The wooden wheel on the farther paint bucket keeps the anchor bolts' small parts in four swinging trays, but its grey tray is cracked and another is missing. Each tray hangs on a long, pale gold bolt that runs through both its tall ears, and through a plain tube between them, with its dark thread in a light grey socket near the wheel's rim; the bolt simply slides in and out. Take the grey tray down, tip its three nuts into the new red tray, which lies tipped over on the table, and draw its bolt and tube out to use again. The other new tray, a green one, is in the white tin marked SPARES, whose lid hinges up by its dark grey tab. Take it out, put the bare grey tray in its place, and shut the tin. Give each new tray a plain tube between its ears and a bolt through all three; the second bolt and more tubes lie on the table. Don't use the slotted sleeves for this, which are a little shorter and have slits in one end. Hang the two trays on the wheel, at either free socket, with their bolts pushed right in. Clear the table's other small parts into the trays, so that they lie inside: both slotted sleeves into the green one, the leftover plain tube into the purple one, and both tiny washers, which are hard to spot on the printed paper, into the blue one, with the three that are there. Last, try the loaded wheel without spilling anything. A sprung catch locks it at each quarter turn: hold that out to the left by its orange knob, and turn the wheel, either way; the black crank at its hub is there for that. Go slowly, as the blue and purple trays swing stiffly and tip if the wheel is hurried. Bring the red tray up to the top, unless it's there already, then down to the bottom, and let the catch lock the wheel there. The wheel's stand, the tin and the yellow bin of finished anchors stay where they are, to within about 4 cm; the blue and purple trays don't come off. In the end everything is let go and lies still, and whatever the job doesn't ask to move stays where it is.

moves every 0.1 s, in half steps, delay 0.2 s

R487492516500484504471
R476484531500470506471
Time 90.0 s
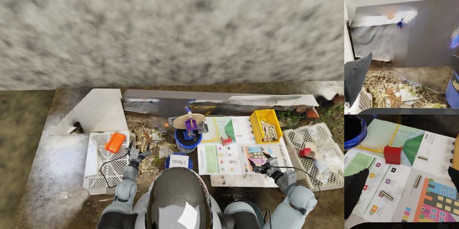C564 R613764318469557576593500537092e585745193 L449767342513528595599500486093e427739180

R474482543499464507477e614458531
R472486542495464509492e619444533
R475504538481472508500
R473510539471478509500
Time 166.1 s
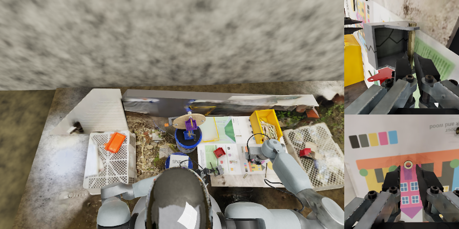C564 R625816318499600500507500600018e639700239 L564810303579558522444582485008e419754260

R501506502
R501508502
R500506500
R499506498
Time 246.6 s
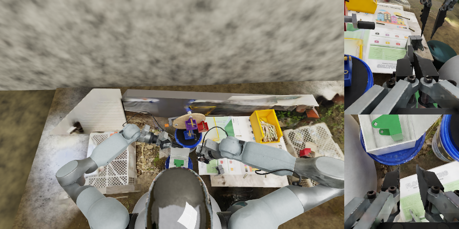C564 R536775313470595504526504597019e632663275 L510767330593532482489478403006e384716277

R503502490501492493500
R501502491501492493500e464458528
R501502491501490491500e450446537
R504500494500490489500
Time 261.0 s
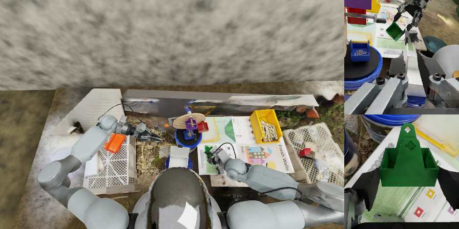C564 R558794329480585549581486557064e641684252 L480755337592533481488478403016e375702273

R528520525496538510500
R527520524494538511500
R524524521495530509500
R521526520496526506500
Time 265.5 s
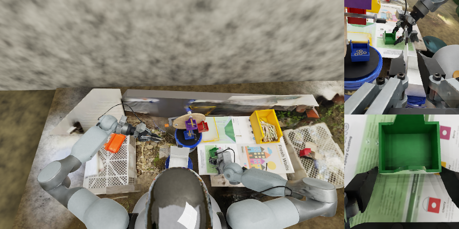C564 R568816328491587549598500519073e638694257 L480755337592533481488478403016e375702273

R500492511
R500492511
R499494509
R498496505
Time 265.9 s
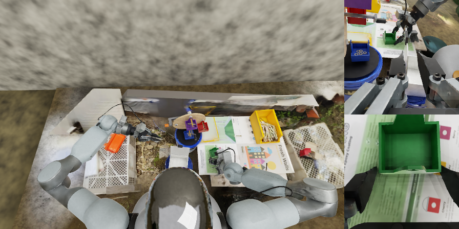C564 R568816328490587549598500519075e638694257 L480755337592533481488478403016e375702273

R501472493
R502448480
R502436473
R498436473
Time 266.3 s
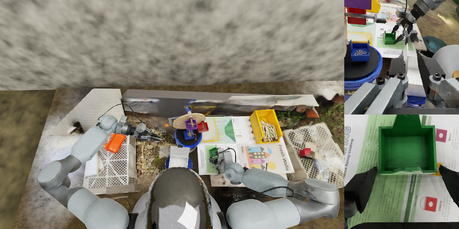C564 R570811327491586549598500519075e639691254 L480755337592533481488478403016e375702273

R498460484
R494482496
R496496500
hold
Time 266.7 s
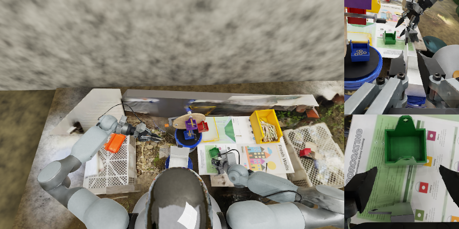C564 R570803324490586549598500519075e641686249 L480755337592533481488478403016e375702273

hold
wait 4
R502486473502500499463
R504472446504498500463
R502476436503498501471
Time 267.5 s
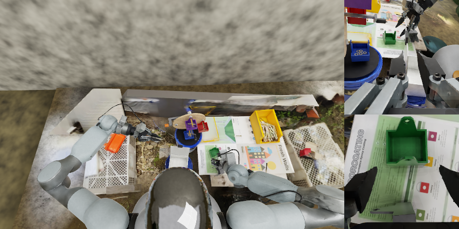C564 R570801323491586551598500519067e641684247 L480755337592533481488478403016e375702273

R501476435501498502489
R503472434503498501500
R503482445
R504492446503496503500
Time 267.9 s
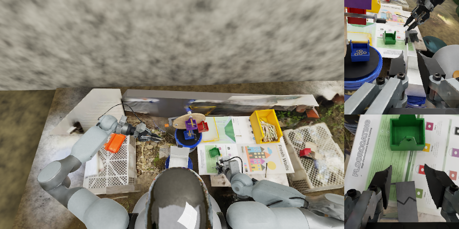C564 R571796313490584553598499520039e642677241 L480755337592533481488478403016e375702273

R507496449508494503500
R512504450504496500500
R508506460505496502500
R508506467505496502500
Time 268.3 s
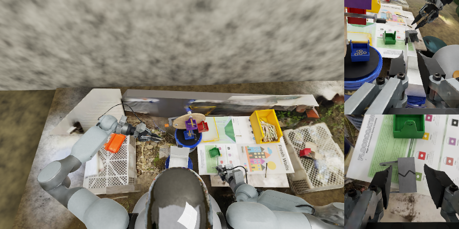C564 R573794303487581557597499523039e642670234 L480755337592533481488478403016e375702273

R514510466503498501500
R512508471503498501500
R510508477503498501500
R509508479
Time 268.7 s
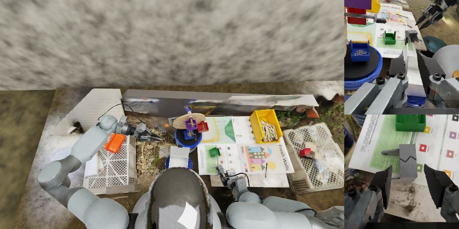C564 R573794299485579560597500525039e642667233 L480755337592533481488478403016e375702273

R508506484502498499500
R507506484
R507506484502498499500
R507506484
